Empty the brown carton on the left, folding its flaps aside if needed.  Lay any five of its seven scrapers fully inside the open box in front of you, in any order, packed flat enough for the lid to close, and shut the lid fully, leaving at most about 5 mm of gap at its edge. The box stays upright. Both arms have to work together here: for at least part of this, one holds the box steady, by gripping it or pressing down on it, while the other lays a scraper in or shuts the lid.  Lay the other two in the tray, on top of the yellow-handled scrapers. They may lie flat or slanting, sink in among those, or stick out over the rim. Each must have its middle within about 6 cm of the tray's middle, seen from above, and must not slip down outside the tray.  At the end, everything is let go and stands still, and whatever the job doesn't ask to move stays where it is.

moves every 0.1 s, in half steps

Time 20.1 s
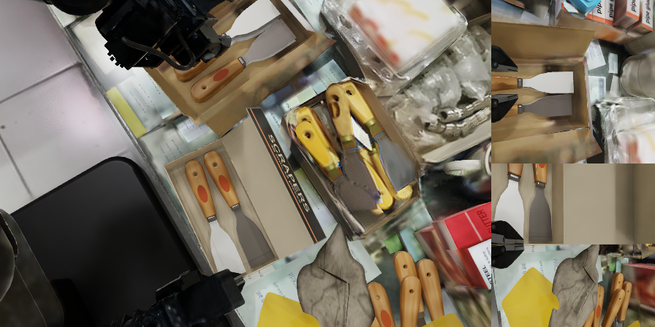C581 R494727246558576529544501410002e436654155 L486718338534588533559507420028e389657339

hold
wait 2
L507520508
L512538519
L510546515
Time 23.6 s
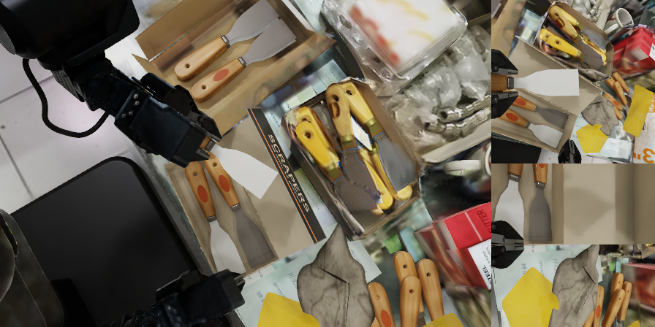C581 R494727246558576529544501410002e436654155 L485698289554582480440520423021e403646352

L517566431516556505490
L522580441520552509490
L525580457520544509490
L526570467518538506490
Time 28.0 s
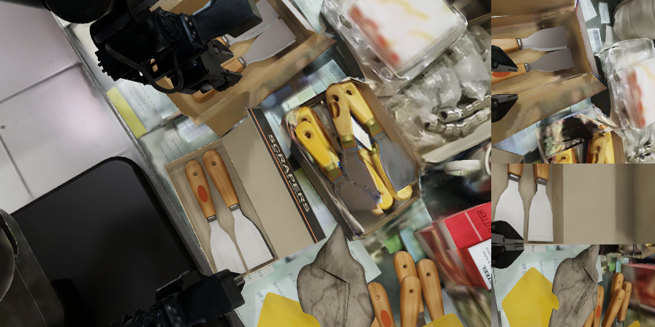C581 R494727246558576529544501410002e436654155 L491716325545588517540497408028e390659336

L504520546489452498500
L503514532494466499500
L501510519496478500500e498516471
L500504507496490500500e499510481
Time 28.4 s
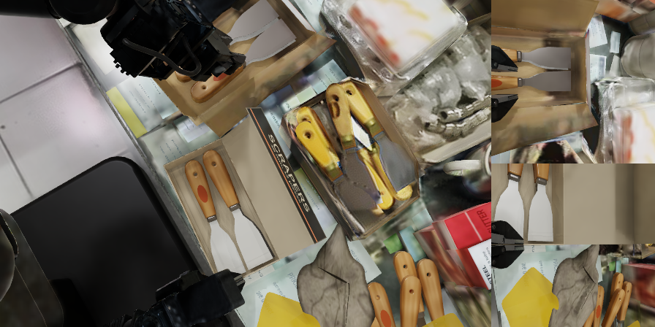C581 R494727246558576529544501410002e436654155 L492718331542588523558494419028e389662331

hold
hold
hold
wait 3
L508518502
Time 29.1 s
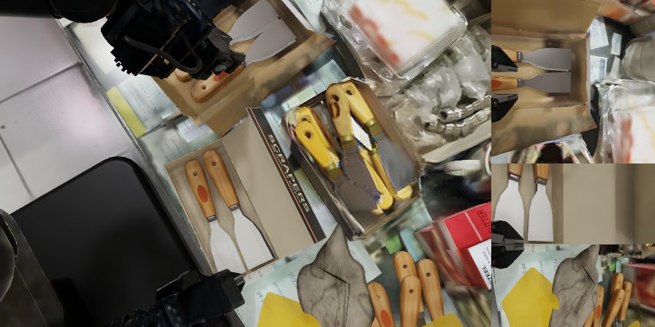C581 R494727246558576529544501410002e436654155 L492719331541588522559493420028e389663330

L515536506
L515546506
L512550503
L505544499
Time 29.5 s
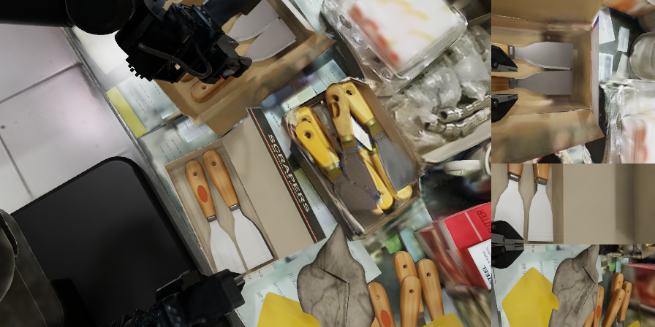C581 R494727246558576529544501410002e436654155 L494727332541588522559493420028e392664329

L501538498
L502526501
L500520500
L503508499
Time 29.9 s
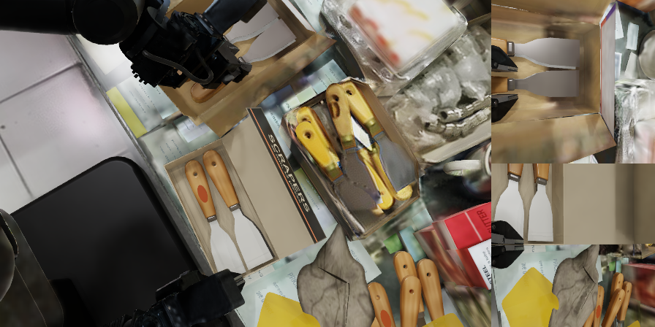C581 R494727246558576529544501410002e436654155 L494733332541588522559493420028e392665328

hold
hold
hold
hold
L502500501501500498472
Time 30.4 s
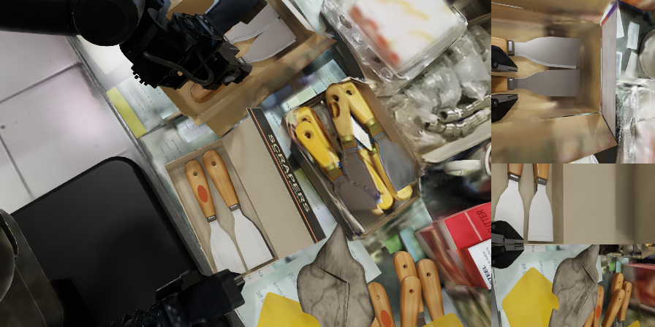C581 R494727246558576529544501410002e436654155 L494733332541588523559493420025e392665328

L502500501501500498472
L498500499500500500479
L498502499500500500479
L498502499500500500479
L498478499
L498454499
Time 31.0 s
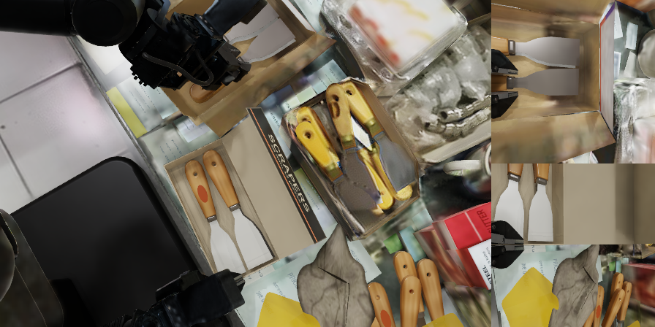C581 R494727246558576529544501410002e436654155 L494731331541588523559493420021e392664329

L500416496500508500490
L500390493501514498490
L502384480501534494490
L497392466500552496490
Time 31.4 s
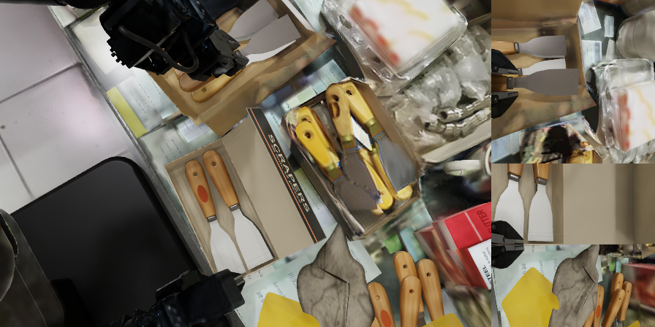C581 R494727246558576529544501410002e436654155 L493711326545588513544491410021e392661335

L493406459502560497490
L496414459501560494490e524464551
L489428450500562496490e528462548
L485436445499562497490
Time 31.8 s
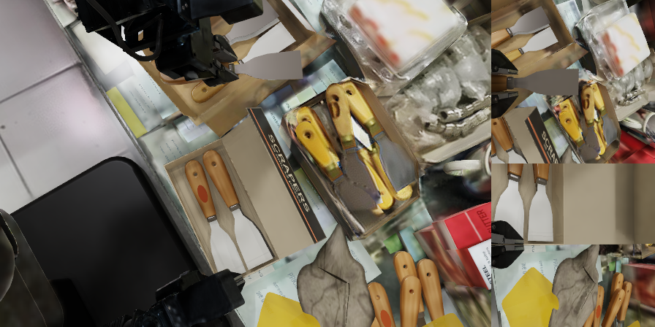C581 R494727246558576529544501410002e436654155 L490696315548587491501489401021e396653345

L477452436501562498490
L470466427502562497490e526462538
L462490418501562498490e521468531
L456506417503562499490
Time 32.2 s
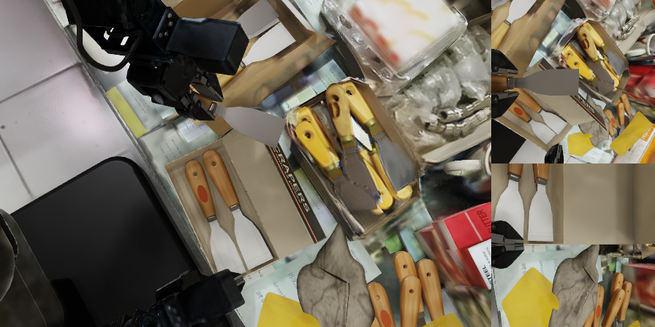C581 R494727246558576529544501410002e436654155 L484692300540587471458489410021e402647351

L464530415503562506490
L474548416503560511490
L488568424507560516490e595462515
L497582434511560518490e618454508
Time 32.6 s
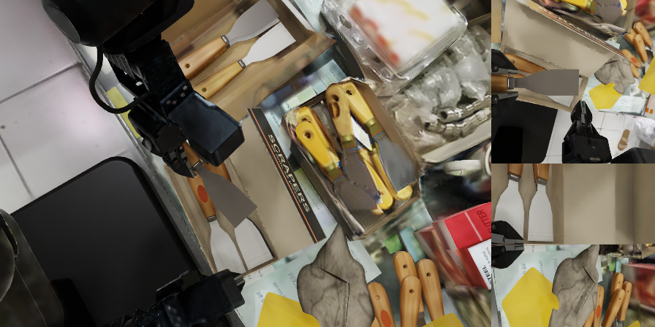C581 R494727246558576529544501410002e436654155 L480703283518590460425486435021e416644352

L505582455514552515490
L505574464514544512490
L504552477511530509490
L502536485508520507490
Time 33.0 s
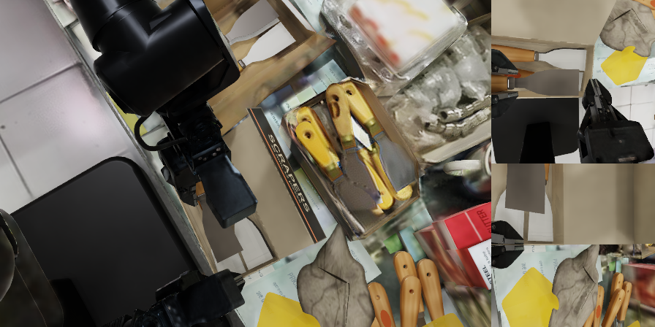C581 R494727246558576529544501410002e436654155 L481715276501593464412483455021e433639349

L503518495503510502490
L501506498
hold
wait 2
L505520487503498502490
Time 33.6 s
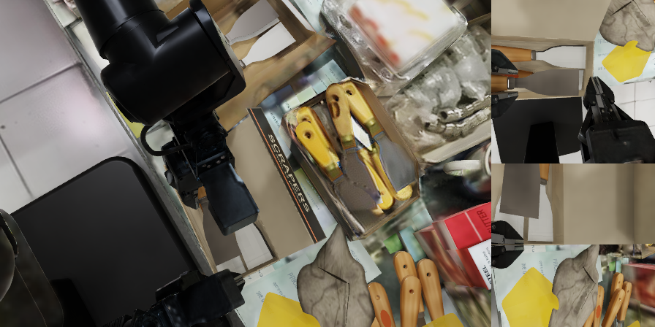C581 R494727246558576529544501410002e436654155 L481718275498594466411483458022e436639347

L512540475507498504490
L510550467497500501490
L507552472490500497490
L497542489486500496490
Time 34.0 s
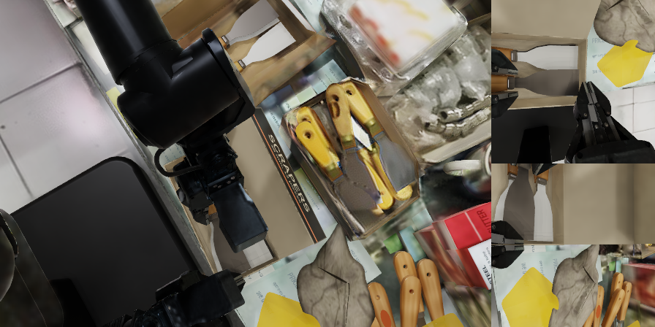C581 R495727246558576529544501410002e436654155 L484726270500593463410483459022e437643343

L495530497484500495490
L495520504487500495490
L494518506490498497490
L494512503
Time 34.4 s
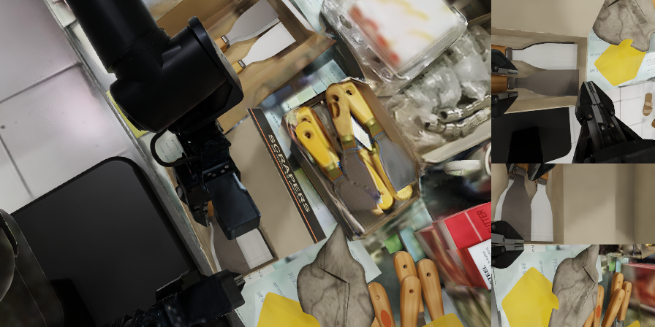C581 R495727246558576529544501410002e436654155 L484730270503589455410483460022e433644345

L495506501
hold
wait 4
L500500500500500500514
L500500500500500500506
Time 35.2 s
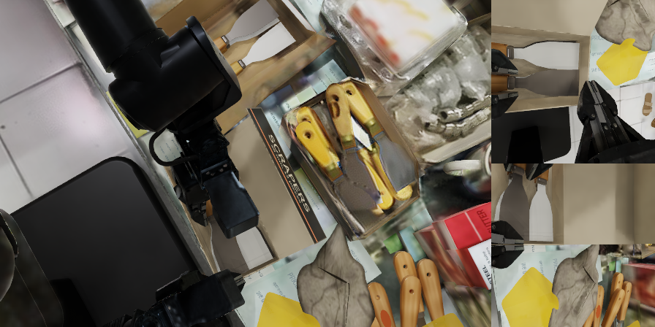C581 R495727246558576529544501410002e436654155 L484730270503589455410483460025e432644345

L500500500500500500505
hold
hold
hold
L500474507
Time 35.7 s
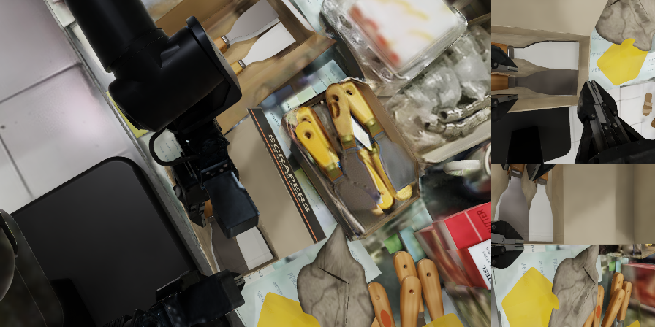C581 R495727246558576529544501410002e436654155 L483730270503589455410482460028e431643346

L499448513
L507426543499478495500
L509418568496456491500
L508434583497444489500
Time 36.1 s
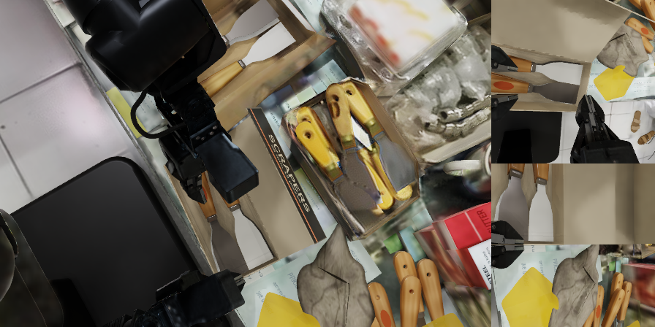C581 R495727246558576529544501410002e436654155 L484716280516588456420486442028e422641352

L507450580498440487500
L502472580501438491500e398526501
L501484582504436493500e407528490
L500498576503436495500
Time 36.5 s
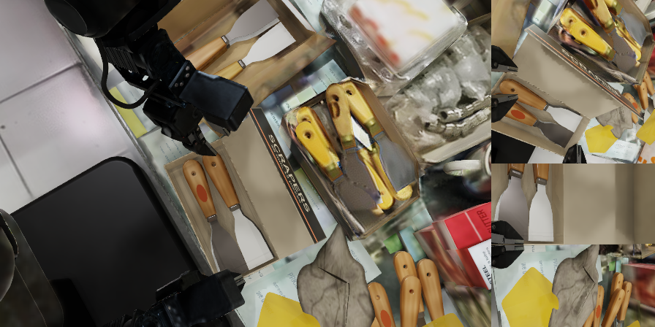C581 R495727246558576529544501410002e436654155 L486711297539587471452493413028e403644354

L502508577505436496500
L499516578505436499500
L498520580506436501500
L495522580505438503500
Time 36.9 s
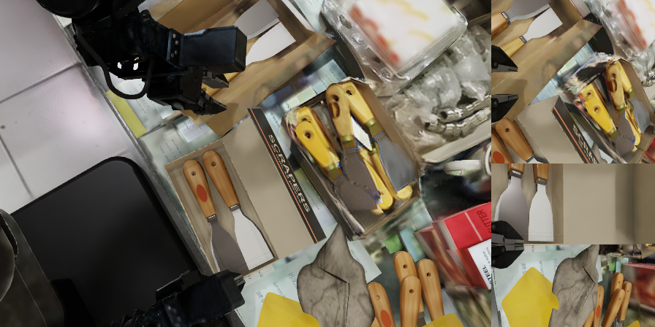C581 R495727246558576529544501410002e436654155 L487713314549587497496499400028e392648350

L496520579505438503500e468532463
L495520578507438504500e476536458
L495522573504436505500
L494520566502444504500
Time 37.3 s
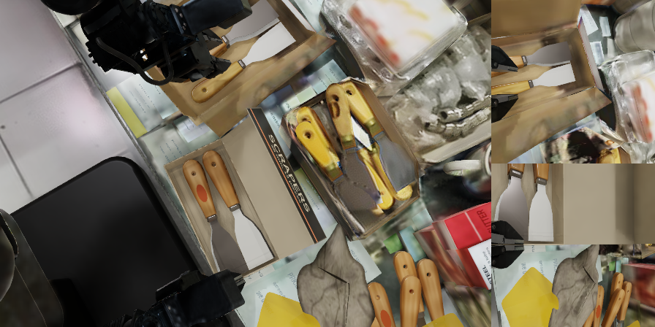C581 R495727246558576529544501410002e436654155 L487716330542588523540505408028e388654343

L495516557502452504500
L496512539502466504500
L499508525501478503500
L500504512499490502500
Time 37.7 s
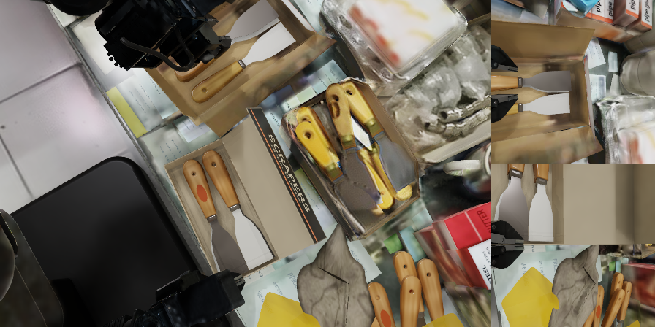C581 R495727246558576529544501410002e436654155 L486718338534588533558507419028e389657340

hold
hold
hold
L507518504
L512536511498498499500
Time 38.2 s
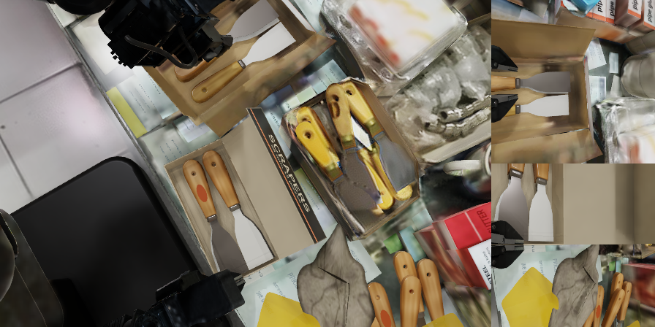C581 R495727246558576529544501410002e436654155 L487721339534588533559507420028e389657339

L509548512
L505550507
L501544503
L500538500
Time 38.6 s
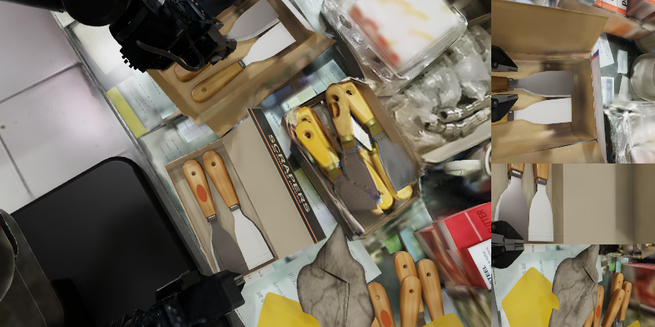C581 R495727246558576529544501410002e436654155 L488730341534588533560506420028e391659337

L500528500
L499520497
L501510498
L501504498
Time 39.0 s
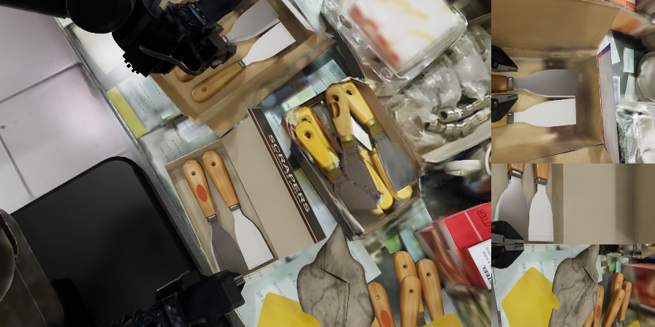C581 R495727246558576529544501410002e436654155 L488733341534588533560506420028e391660337

hold
hold
hold
L500500500500500500472
L500500500500500500472
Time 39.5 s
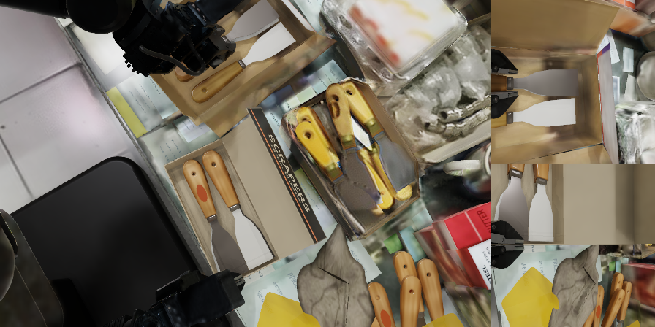C581 R495727246558576529544501410002e436654155 L488733341534588533560506420021e391659337

L500500500500500500479
L500500500500500500479
L500500500500500500479
L500476500
L500450500
L499410495501508498490
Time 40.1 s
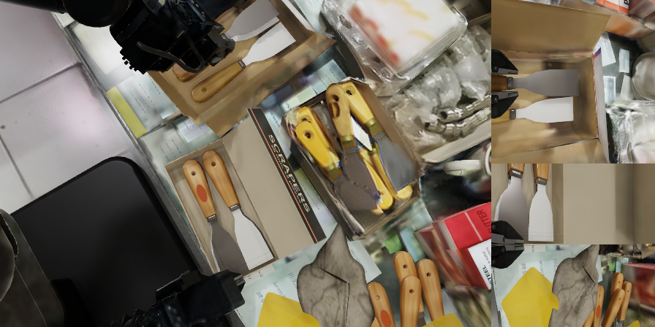C581 R495727246558576529544501410002e436654155 L487727340534589532559506420021e391658338

L497384489504516498490
L495378472505534496490
L492384458505550496490
L486396448506558497490
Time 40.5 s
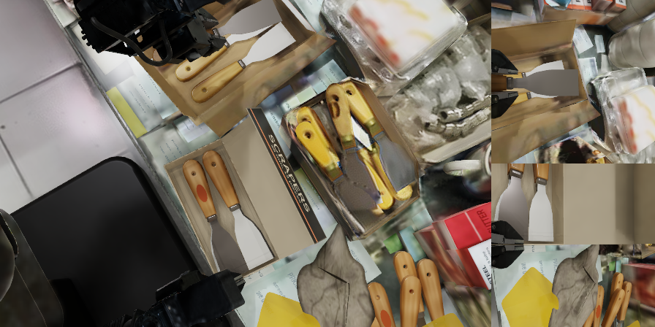C581 R495727246558576529544501410002e436654155 L485707333540588525540507409021e388652346

L488406445506562494490e500460539
L489426431504564493490e507472527
L490440425504562493490
L492464410501562494490
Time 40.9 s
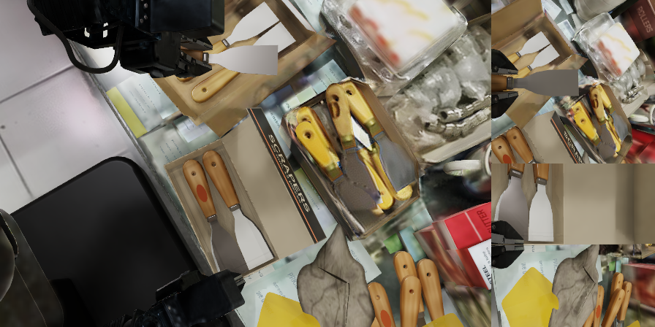C581 R495727246558576529544501410002e436654155 L482692317551586503491508401021e390646352

L494484402499564495490
L495506393496562495490
L498520391496560495490e538494510
L501538390497562501490e559488513
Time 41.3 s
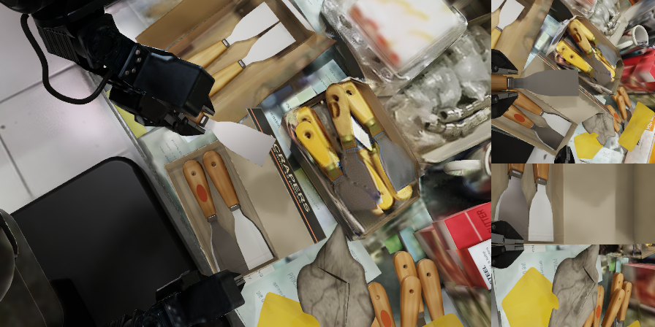C581 R495727246558576529544501410002e436654155 L482694296549584477449507414021e398646352

L507550400502562504490
L519566414509558508490
L527580428513556510490
L532580449517548510490
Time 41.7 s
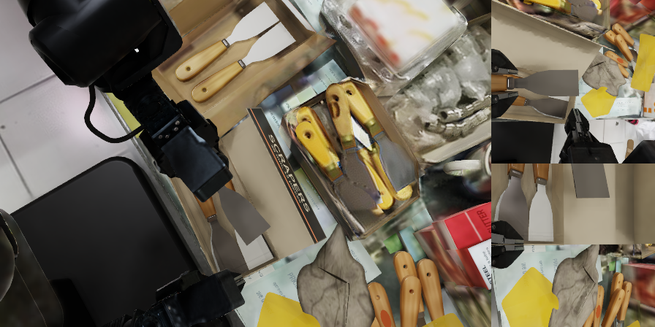C581 R495727246558576529544501410002e436654155 L487708279533588465419507441021e416644352

L532578465518542508490
L525556477513530505490
L516538488512518503490
L509518496506508501490
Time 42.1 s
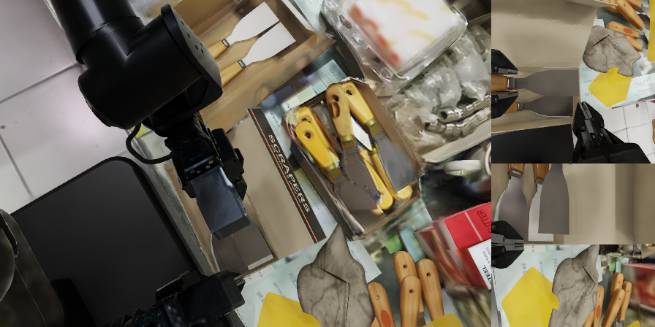C581 R495727246558576529544501410002e436654155 L491718275524592468410508458021e430642348

L502506497
hold
hold
hold
L502518497
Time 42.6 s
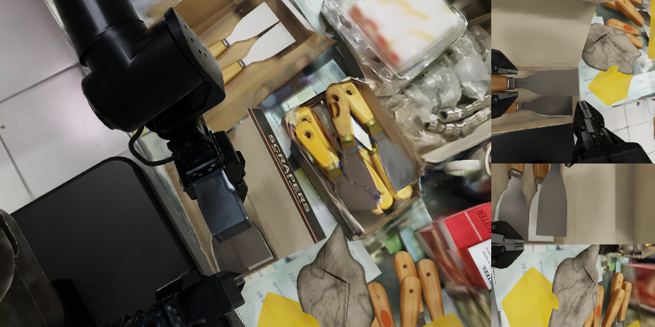C581 R495727246558576529544501410002e436654155 L491719275523592468409508458021e431642348

L505536491499498497490
L500544493497498498490
L494542494494500499490
L496534500494500499490
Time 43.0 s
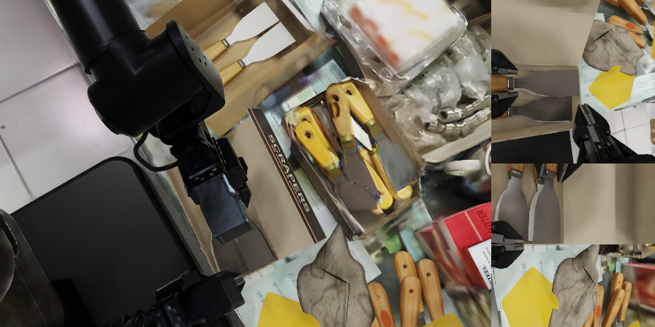C581 R495727246558576529544501410002e436654155 L493725273526590466410510458021e430644347

L495526501
L496514502
L497506501
hold
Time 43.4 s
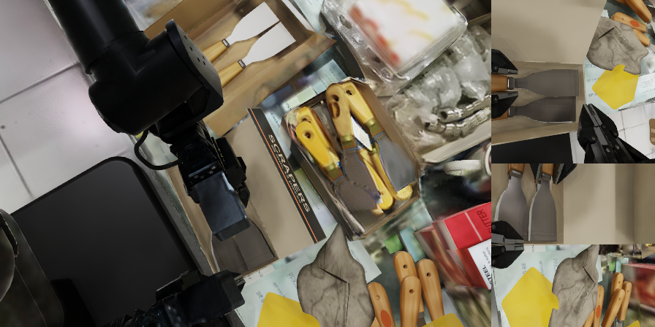C581 R495727246558576529544501410002e436654155 L492728273526590465410509457021e429645347

hold
R500500500500500500514 L498500499498500499514
R500500500500500500511 L498500499498500499507
R500500500500500500508 L497502501500500500505
hold
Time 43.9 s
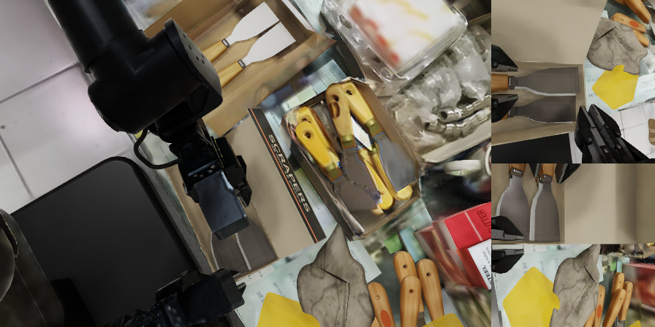C581 R494728245558577529544501410011e436654155 L492729274526590464410509457028e428645347

hold
hold
L494476506
L491450511499498502500
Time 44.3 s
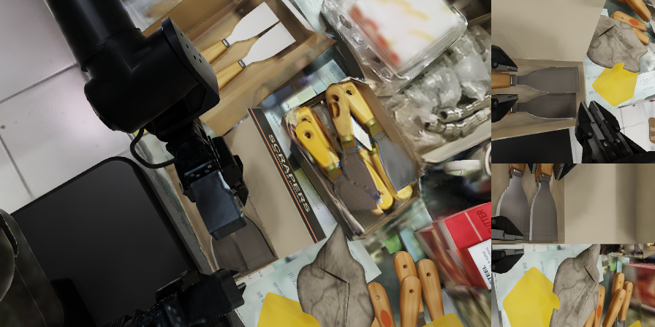C581 R494728245558577529544501410011e436654155 L490726274525590464410508457028e427644348

R504472500 L493430535496476500500
R509448501501500503500 L496422555493454496500
R542432499509500517500 L493440565492444498500
R574430496516498528500 L494456563491440499500
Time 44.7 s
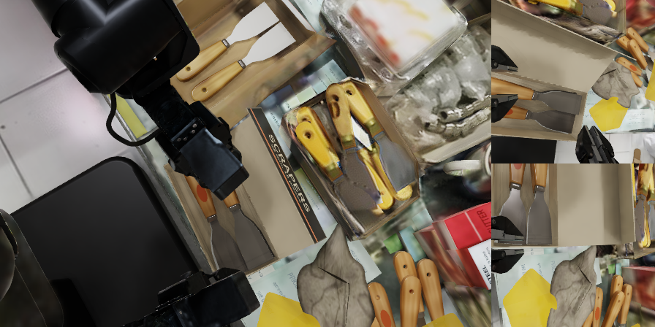C581 R496719246547582533545510411011e439655155 L489713285537588471428507431028e415645351

R610428497517498526500 L496478567493438500500
R620436500516498528500 L498490568491436499500
R629446512514498529495 L495502569490436501500
R633454521514498529495 L495510573492436502500
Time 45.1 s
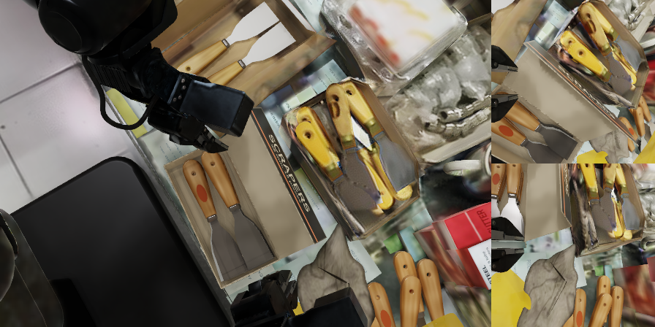C581 R514709247523587544544531415007e456663164 L489711299547587486465504406028e401653346

R628464539514496531500e677514544 L498514572492436502500
R622472545512494532500e688482530 L500514569492438502500
R590490556506490534500 L500518569492438502500
R559500571507486536500 L500518569493436500500
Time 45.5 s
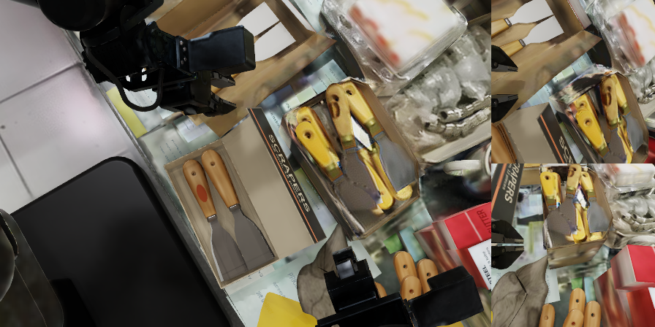C581 R531705257497586552538549421003e487662172 L490713314550587504509500400028e392658339

R507516576506484534500 L501522567490438501500
R476524574503486527500e561484551 L502522565490438501500
R462522559502488520500e535488532 L503520559493446500500e490528448
R473518535499492513500 L504518546493454500500e497526452
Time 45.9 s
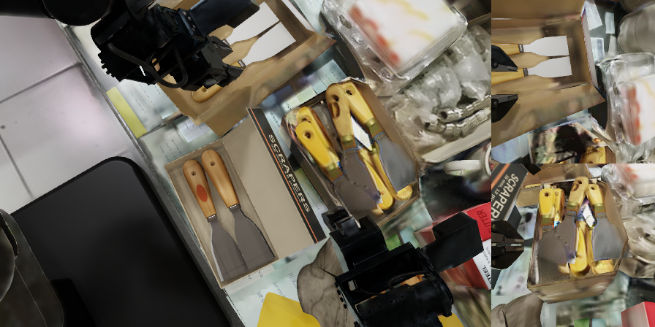C581 R527709270477582552535557426003e499659182 L491717327545587519548495412028e389663330

R491508516499498506500 L503514534494468499500
R495502509 L503508523496478500500
L500504512497490501500
Re507494492
